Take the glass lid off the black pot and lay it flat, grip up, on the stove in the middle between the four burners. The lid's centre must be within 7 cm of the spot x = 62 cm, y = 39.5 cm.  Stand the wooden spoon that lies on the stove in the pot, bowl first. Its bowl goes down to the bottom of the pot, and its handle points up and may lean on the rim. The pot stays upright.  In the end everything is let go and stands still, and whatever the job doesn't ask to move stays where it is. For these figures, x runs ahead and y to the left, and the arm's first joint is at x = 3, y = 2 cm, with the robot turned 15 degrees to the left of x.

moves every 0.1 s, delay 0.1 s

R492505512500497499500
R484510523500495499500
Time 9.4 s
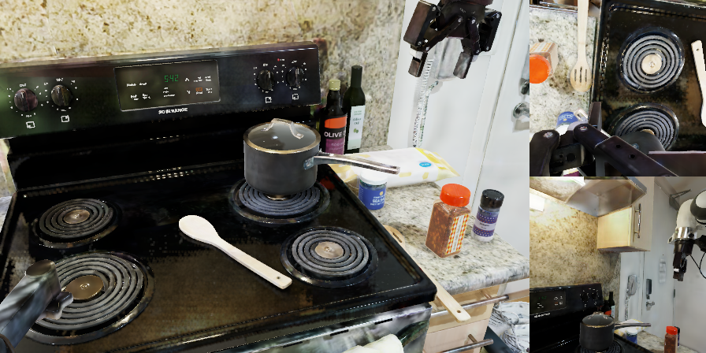C529 R563558430483599502410485460088e607496315

R477515535501492498500
R478513535501492498500
R477513539500492498500
R476511541500491498500
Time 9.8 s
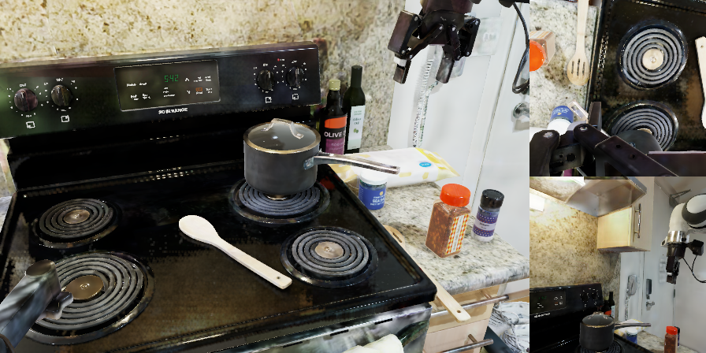C529 R558562436485599501412487455088e604494322

R473511545501490499500
R476508538501492499500
R476510540501492500494
R475510541501492500494
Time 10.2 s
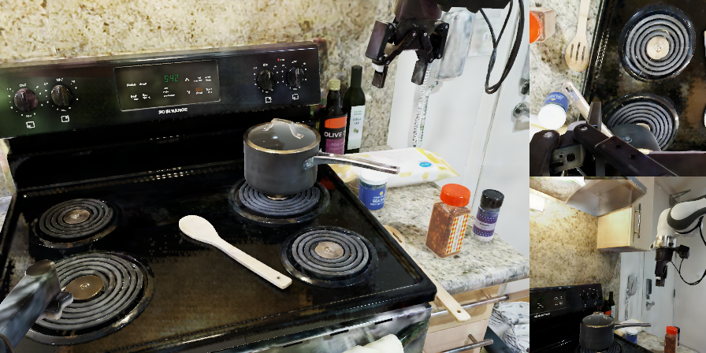C529 R552566446488599500415490448087e598492333

R473511544501491500495
R477509538500492500500
R476511540500492499500
R474511542501491499500
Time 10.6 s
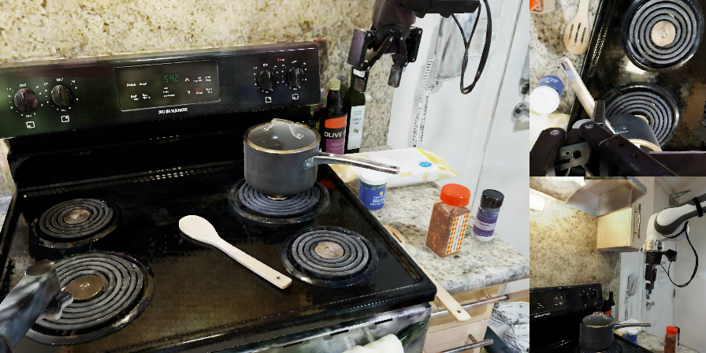C529 R546570455490599500419491442082e592492343

R472512546501490499500
R476510539501492500500
R475511541501492500500
R474511543501491499500
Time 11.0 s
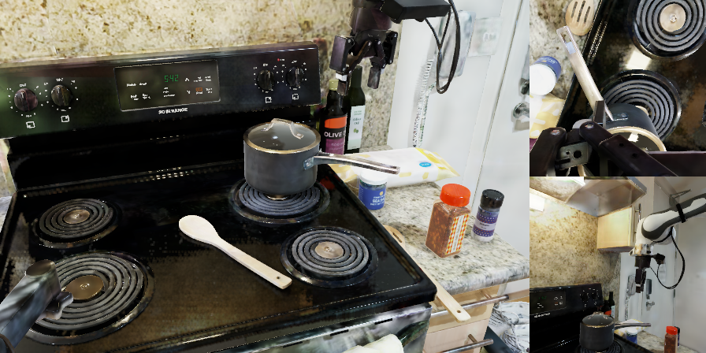C529 R540575465492600499423493436082e585494354

R472512546501490499500
R475509539501492499500
R474511540501492499494
R473511540500491499494
